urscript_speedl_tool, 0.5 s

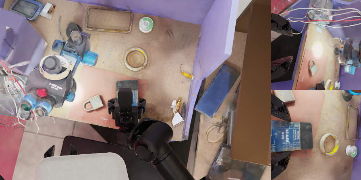R -32 1232 176, -1 82 57, 100 -1 2, 82. L -262 1188 -7, -5 57 82, 100 0 6, 57. Camera 1254, 0 99 17, 100 0 0

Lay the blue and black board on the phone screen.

speedl(in_tool([-0.004, -0.002, 0.001, 0.01, 0.01, -0.01]), a=5) # right
rq_move(126) # right
speedl(in_tool([0.000, 0.000, 0.000, 0.00, 0.00, 0.00]), a=5) # left
rq_move(95) # left
